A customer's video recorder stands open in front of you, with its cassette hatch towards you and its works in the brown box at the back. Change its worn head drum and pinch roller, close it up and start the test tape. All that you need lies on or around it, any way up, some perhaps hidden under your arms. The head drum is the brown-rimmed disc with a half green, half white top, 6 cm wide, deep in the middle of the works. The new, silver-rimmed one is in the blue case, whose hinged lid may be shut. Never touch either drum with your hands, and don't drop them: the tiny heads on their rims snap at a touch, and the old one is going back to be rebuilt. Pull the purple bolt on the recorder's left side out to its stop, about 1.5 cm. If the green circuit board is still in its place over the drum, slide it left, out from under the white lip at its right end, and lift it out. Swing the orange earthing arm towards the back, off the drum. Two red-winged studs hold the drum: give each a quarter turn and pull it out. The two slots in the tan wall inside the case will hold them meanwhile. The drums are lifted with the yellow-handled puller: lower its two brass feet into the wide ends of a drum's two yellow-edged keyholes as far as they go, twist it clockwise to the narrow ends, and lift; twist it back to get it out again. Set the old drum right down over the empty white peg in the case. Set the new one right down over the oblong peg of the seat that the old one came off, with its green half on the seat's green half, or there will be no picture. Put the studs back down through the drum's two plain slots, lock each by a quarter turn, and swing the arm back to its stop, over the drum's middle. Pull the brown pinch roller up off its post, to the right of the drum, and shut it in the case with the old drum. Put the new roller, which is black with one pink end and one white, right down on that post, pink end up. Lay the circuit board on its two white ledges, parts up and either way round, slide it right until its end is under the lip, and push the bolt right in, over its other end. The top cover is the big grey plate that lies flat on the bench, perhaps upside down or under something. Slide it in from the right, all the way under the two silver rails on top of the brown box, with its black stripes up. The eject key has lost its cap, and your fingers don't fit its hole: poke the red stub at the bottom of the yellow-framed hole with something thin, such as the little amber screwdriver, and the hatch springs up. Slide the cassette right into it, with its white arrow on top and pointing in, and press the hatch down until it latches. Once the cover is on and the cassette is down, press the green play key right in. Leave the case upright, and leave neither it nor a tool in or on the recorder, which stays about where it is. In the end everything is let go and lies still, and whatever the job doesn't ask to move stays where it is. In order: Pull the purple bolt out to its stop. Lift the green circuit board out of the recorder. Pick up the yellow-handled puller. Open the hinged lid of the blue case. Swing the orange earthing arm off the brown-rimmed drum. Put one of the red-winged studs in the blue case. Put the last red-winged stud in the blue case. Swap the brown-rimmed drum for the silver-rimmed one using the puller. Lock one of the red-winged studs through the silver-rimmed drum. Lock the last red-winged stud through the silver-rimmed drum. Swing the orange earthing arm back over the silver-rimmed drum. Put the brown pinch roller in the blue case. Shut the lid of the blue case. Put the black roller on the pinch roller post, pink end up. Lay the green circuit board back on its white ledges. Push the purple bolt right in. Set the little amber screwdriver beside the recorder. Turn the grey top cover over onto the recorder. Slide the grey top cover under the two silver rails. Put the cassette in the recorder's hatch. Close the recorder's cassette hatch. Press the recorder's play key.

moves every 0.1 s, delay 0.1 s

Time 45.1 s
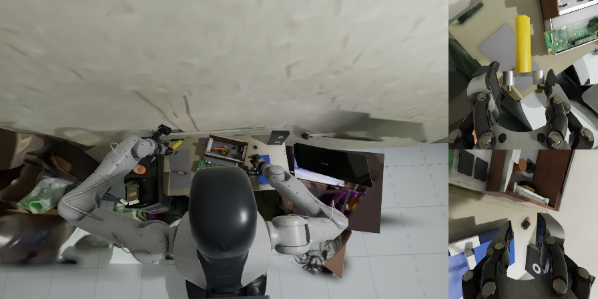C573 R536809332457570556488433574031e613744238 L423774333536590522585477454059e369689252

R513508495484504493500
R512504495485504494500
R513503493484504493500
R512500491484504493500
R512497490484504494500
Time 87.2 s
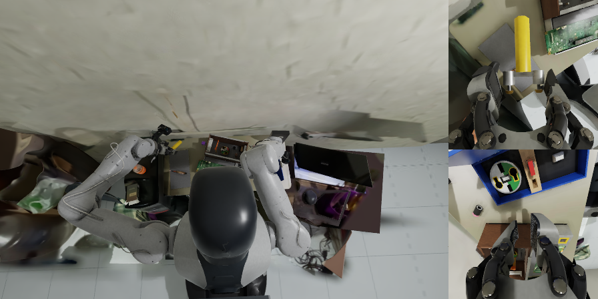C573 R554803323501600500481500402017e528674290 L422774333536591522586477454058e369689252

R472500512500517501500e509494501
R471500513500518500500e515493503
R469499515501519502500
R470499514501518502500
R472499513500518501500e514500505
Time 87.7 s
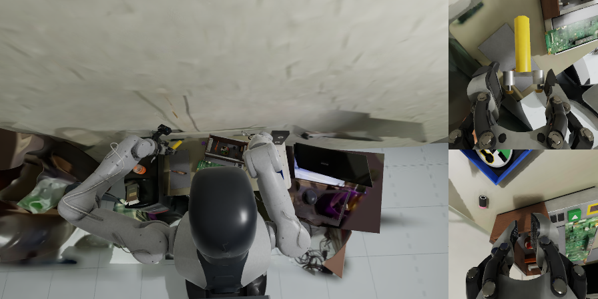C573 R540803330500600501449501414017e530672290 L422774333536591522586477454058e369689252

R472500513500517500500e519501508
R469500513500519502500
R470501512500519502500
R471501512500518501500e513509508
R472500513500518501500e515510509
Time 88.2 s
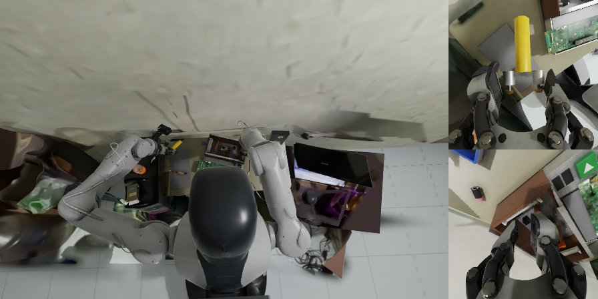C573 R527803337502600501423502437017e534674293 L422774333536591522586477454058e369689252

R469500512500519503500
R471501513500518502500
R471501512500518501500
R470506512500518501500e503522508
R471510512500516501500e504527509
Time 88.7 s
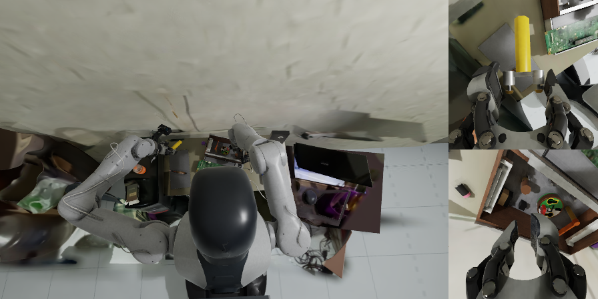C573 R513803344501600501406502467017e536681296 L422774333536591522586477454058e369689252

R480508506499511502500
R488512504499506501500
R491515504500504500500
R491516502500504500500
R493513501500503500500e505519504
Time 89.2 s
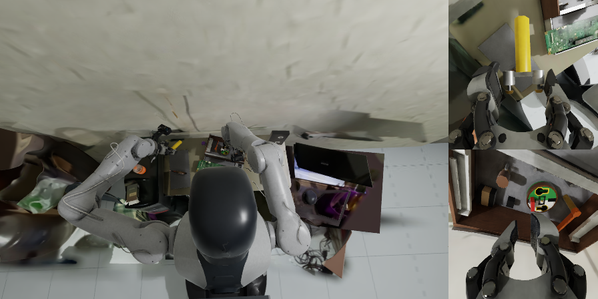C573 R505808348501600501402501482017e536691298 L422774333536591522586477454058e369689252

R495511502500502500500e508517504
R494509500499503502500
R497507501
R497507501499502500500
R497507501
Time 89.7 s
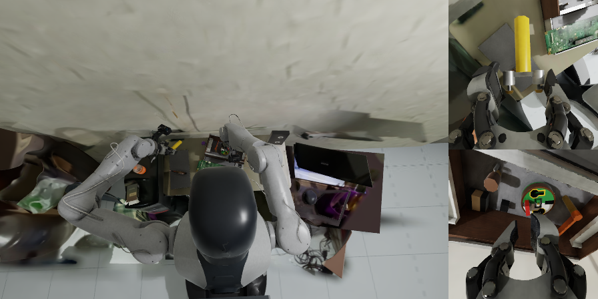C573 R502813349500600501401501486017e537697299 L422774333536591522586477454058e369689252

R497507501500502500500
R498505500e505508502
R499502500e506505502
hold
hold
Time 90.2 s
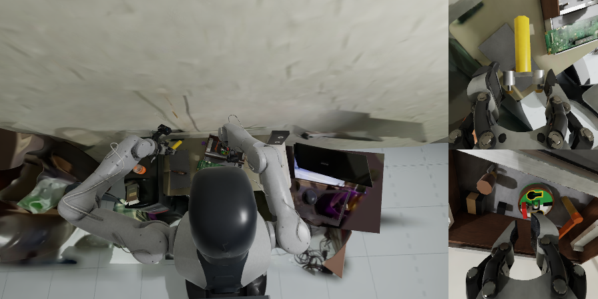C573 R501815349501600501401501488017e537701299 L422774333536591522586477454058e369689252

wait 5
R499507500500497500500
R499512500500495500500
R499514499500495500500
R498511499500496500500
R498508499500497500500
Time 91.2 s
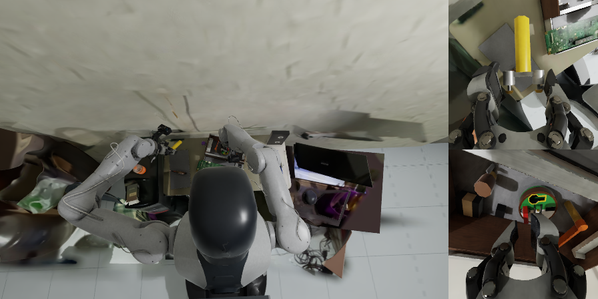C573 R501819349500600501402501483017e537705299 L422774333536591522586477454058e369689252

R498506499500497500500
R499506499e504509501
R499507499e505510501
R498507499
R499505500
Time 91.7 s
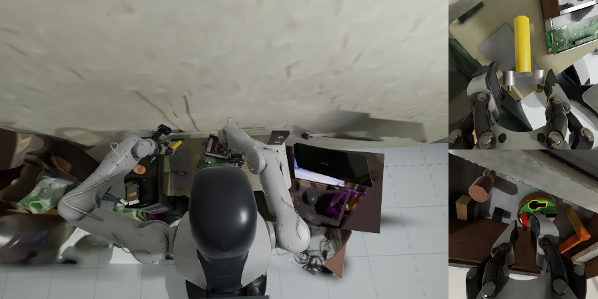C573 R501822349501600501402501479017e537709299 L422774333536591522586477454058e369689252

R499502500500500501495
R499501499500500501495
R500500499500500500492
R499500500500500500493
R499499500500500500495
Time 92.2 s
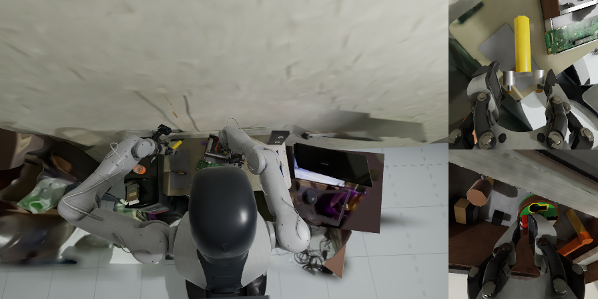C573 R501823349500600501402500480009e537710299 L422774333536591522586477454058e369689252

R499500500500500500495
R499500500500499500495
R500500500500499500495
R500500500500500500505
hold
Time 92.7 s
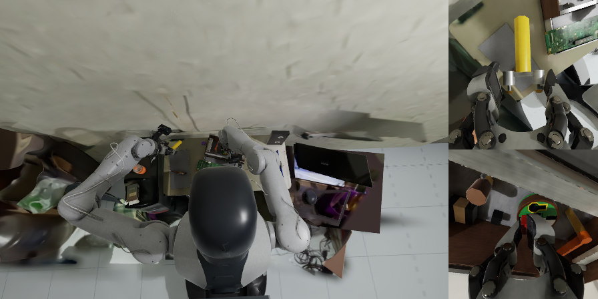C573 R501823349500600500402500480007e537710299 L422774333536591522586477454058e369689252

hold
hold
R500500500500508500500
R500500500500515500500
R499500500500518501500
R500500500500518501500
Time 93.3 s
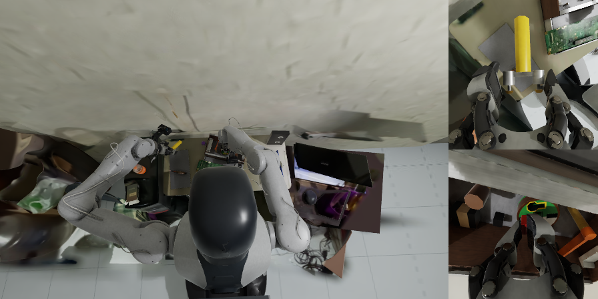C573 R501823349501600501400501494007e538710299 L422774333536591522586477454058e369689252

R500500501500518500500
R500500501500518500500
R500500501500518501500
R500500501500518501500
R500500501500518501500
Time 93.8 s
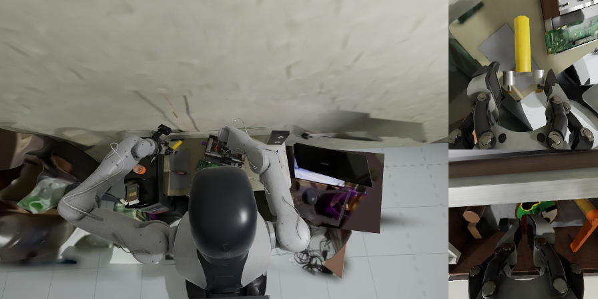C573 R501823349501600500404501527007e540712299 L422774333536591522586477454058e369689252

R500500501500518501500
R501500501500519500500
R501500501500519500500
R500500501500518501500
R500500501500518501500
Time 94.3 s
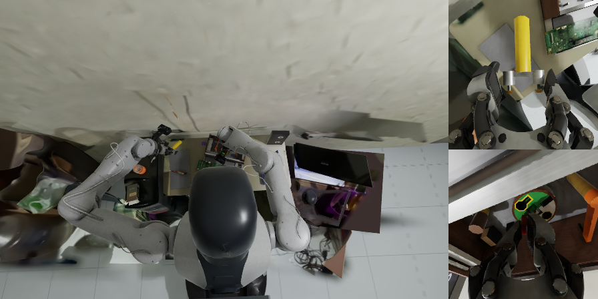C573 R501823349501600500418501557007e543715299 L422774333536591522586477454058e369689252

R501500501500518501500
R501500501500518501500e498499500
R501500501500519500500e496497500
R503500503501517498500
R499500501500517500500
